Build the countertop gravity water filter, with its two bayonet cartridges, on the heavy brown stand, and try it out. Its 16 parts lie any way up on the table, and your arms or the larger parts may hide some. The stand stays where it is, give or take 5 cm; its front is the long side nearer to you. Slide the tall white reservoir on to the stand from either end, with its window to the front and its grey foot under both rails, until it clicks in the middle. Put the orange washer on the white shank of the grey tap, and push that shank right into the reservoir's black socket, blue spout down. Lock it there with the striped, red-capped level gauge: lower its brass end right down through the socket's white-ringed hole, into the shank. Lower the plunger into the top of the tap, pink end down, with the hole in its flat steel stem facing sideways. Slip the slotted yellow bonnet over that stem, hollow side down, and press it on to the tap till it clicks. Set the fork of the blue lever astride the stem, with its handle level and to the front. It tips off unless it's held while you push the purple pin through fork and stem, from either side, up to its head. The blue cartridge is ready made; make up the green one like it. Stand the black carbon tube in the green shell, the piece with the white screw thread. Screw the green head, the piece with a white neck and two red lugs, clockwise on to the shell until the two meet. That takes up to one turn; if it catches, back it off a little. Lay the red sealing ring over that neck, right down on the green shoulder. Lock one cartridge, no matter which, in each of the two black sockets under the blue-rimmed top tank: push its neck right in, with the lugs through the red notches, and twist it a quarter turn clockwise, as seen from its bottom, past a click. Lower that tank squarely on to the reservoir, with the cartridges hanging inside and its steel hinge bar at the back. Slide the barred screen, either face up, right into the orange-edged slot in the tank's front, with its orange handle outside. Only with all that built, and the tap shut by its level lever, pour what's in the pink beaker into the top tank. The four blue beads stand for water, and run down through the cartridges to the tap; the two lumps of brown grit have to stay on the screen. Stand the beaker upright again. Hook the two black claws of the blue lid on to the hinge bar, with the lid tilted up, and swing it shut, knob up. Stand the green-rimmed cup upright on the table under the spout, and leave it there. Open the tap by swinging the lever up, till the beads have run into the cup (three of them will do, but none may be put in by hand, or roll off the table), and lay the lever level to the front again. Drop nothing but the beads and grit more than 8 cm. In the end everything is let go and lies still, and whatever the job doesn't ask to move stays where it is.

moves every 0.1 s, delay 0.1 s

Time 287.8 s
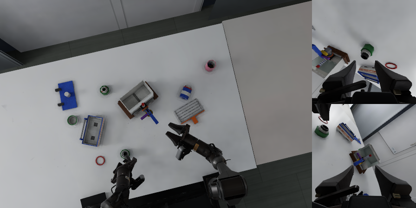C581 R516833276417519552518421558060 L462852239493581559436542435060

R525488507494513508500 L501501498498489485500
R529486509493514509500 L501501498498488483500
R524491506494512507500 L501500498499490486500
R525490507493513507500 L501500498498489485500
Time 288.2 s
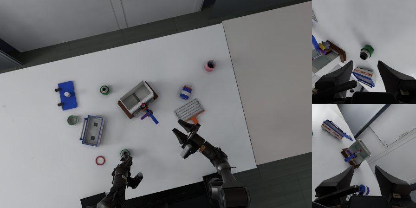C581 R525826279424513564534425557060 L461853239499582557451549428069

R529489508492515508500 L500500498498488483500
R524493507493512506500 L501500499498490485500
R526492508492513507500 L501500498498489484500
R530490509492516509500 L501500499498487483500
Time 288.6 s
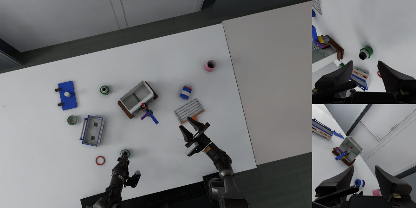C581 R533820282433510573548430553060 L461853238504583555467553422069

R524493507493512507500 L502500499498489486500
R526491509493513508500 L502500499498488485500
R530487511493516509500 L501500499498487483500
R523491509494512506500 L501499499498490486500
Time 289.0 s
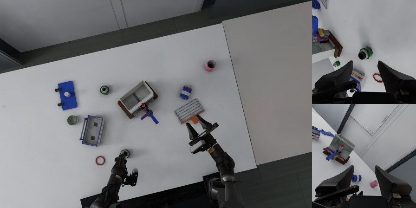C581 R541815285444508582562438548060 L460854238509583555484555418069

R525490510494514507500 L502499499498489485500
R529487512494516509500 L502499499498487483500
R534483513493519511500 L501500499498484480500
R537482514493521512500 L501500500497483479500
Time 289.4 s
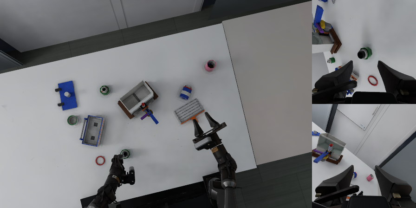C581 R549810288457508590573445540060 L459854237514583554503554416069

R535484513493521512500 L501499500497483478500
R532487512493520511500 L501499500497484479500
R521492508494514509500 L502498500498488484500
R516495505494514509500 L502498501499488485500
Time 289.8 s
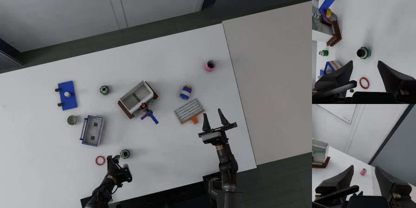C581 R561804292477509597587456524060 L458855237521582554530547417069

R514496505494516510500 L502498502498487484500
R510498503495512506500 L501498502498484481500
R506501502496507503500 L501498502497483479500
R501503500497502501500 L501498502497483478500
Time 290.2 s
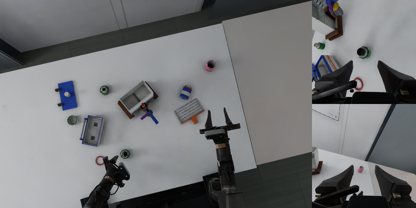C581 R565802293491512599593466512060 L458856236525580555548539422069

R498502500 L501497503497483478500
R497502500 L502497503496483479500
R497502500 L502498502496484479500
R497502500 L503500502495484479500
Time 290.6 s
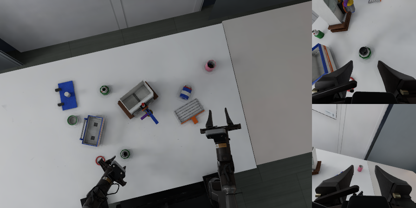C581 R566802293493513599594467511060 L457856237530576558570524433069

R496502500 L503501502495484479500
R497501500 L504503504496489485500
R497501500 L505504505498492489500
R497502500 L505505506499495493500
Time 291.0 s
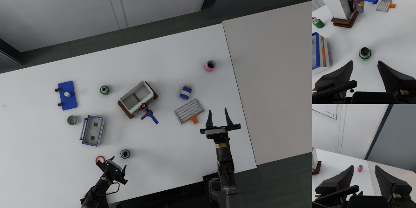C581 R566802293493513599594467511060 L457857237534573559582507443069

R497502500 L505505507499496494500
R497502500 L505505507500497495500
R497502500 L505503506500498496500
R497502500 L504500504
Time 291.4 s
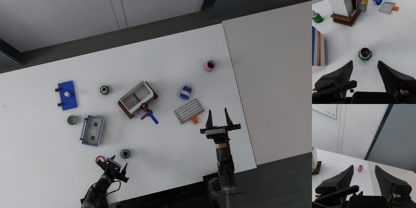C581 R566802293493513599594467511060 L458859239535572559585501448069

R497502500 L503499503
R497502500 L503498503
R497502500 L503498503
R497502500 L503498503
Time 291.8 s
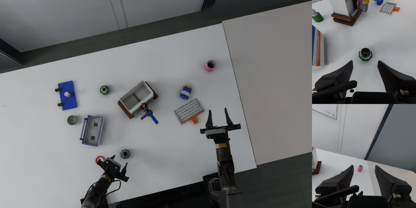C581 R566802293493513599594467511060 L458859239535572559586501448069

R498502500 L503498503
L503498503
L503498503
L503498503
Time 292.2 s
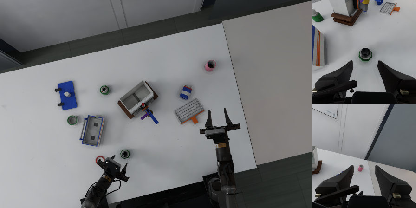C581 R565802293492514599593466512060 L458859239535572559586501448069

L503498503
L503498503
L502498503
L502498502
L502498502
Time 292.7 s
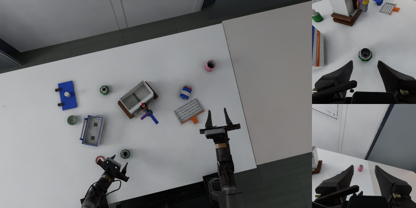C581 R565802293492514599593466512060 L458859239535572559586500448069

L505504509
L507509515
L509510519502499499500
L508503516503499498500
L508502514503500498500
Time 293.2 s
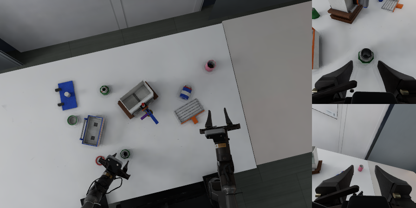C581 R565802293492514599593466512060 L459864242535573559586500449069

L508502512503500498500
L508503512
L508502512
L507501512
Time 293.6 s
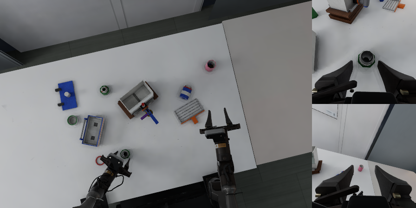C581 R565802293492514599593466512060 L460866244535573559586500449069

L507501511
L507502511
L507501510
L506498508
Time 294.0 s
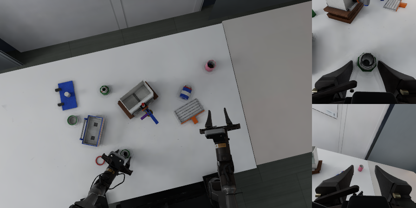C581 R565802293492514599593466512060 L462868246535573559586500449069

L504496506
L504496506
L504496505
L504496505
L504496505
L503496505
L503496505
L503496505
L503496505
L503496505
L503497505
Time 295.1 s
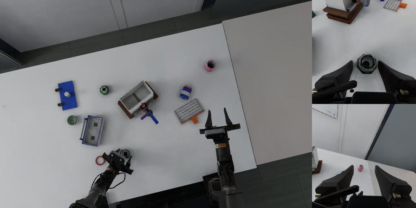C581 R565802293492514599593466512060 L462868247535572560586500449069

L502498503
hold
hold
hold
L501500500500500500460
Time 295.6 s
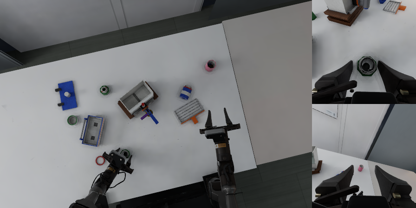C581 R565802293492514599593466512060 L463867248536571561586500449069

L501500500500500500460
L501500500500500500460
L500500500500500500460
L500500500500500500460
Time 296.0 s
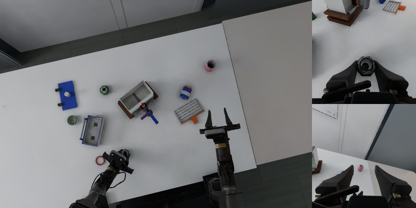C581 R565802293492514599593466512060 L463867248536571561586500449045

L500500501500500500460
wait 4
R500500500500501506500 L500494500
R500500500499501512500 L500487500
R500500500499502516500 L501473500501499500490
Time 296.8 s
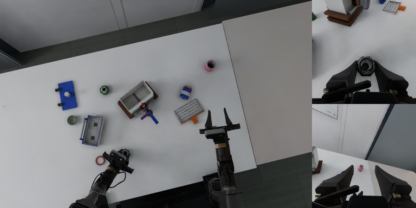C581 R565802293492514599594468512060 L463867248536571561586500449045

R500500500499502517500 L502463500501497499490
R501500501499502514500 L502462500501497499490
R501500501499502510500 L505462501501495497490
R501499500500501505500 L509461503501494494490
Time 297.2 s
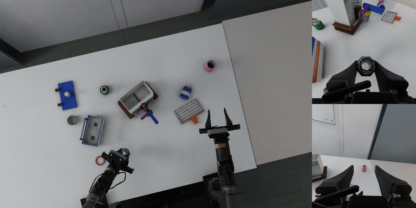C581 R565802293492514599598483510060 L464855249535569563587500451045

L512459505501493492490
L508469504500493493490
L509470504498494492490
L512467505496494490490
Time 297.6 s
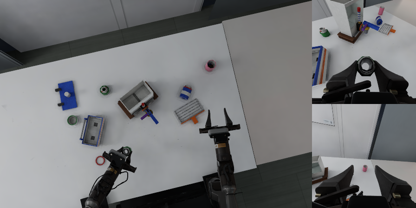C581 R565802293492514599598486510060 L467844251536565567590495456045

L515461507495493488490
L511469505496495490490
L511470504495497489490
L514467504494498487490
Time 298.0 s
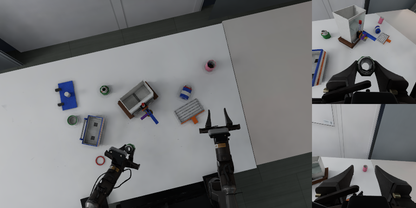C581 R565802293492514599599486510060 L472834254537564568592484464045

L516463505493498486490
L518460506493499484490
L518459507492499483490
L516464505493500486490
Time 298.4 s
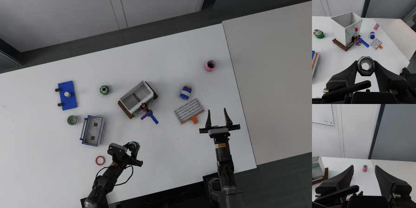C581 R565802293492514599599486510060 L478822257545562564589467468045

L518465505492501485490
L519467505490502484490
L516473504491503486490
L517470504492504485490
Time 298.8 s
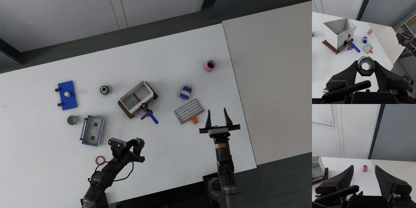C581 R565802293492514599599486510060 L483810260556558560582450472045

L519467505492506483490
L516474503493505486490
L517471503493507484490
L519468504493509483490
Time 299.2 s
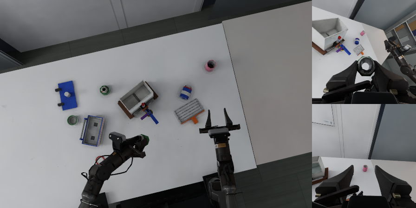C581 R565802293492514599599486510060 L488801264567552554571435474045

L515475502495508487490
L515475500496509486490
L514476500496509486490
L513477500496509486490
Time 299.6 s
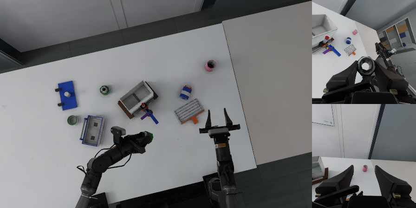C581 R565802293492514599599486510060 L493793266577543546558423474045

L513478499497509487490
L511480498497509488490
L510482497498508489490
L508484496498507490490
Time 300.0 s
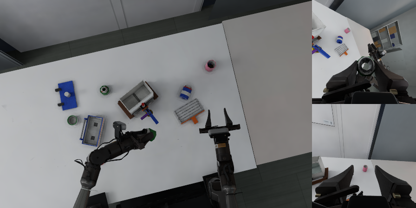C581 R565802293492514599599486510060 L496787268585534540546415474045

L507487496499506492490
L506487496498507490490
L506487496498508489490
L506486496497509487490
